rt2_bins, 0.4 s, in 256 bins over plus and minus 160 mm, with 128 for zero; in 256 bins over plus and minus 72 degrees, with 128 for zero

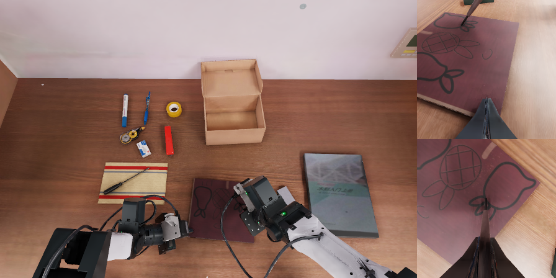R 239 -84 65, 30 21 -93, 57 -82 0, 11. L 191 95 20, 19 -84 -50, -98 -22 0, 0. Camera 28 17 921, 46 3 -89, 2 -100 -2

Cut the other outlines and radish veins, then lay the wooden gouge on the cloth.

0 144 134 130 127 127 127 255 128 128 128 128 127 128 255
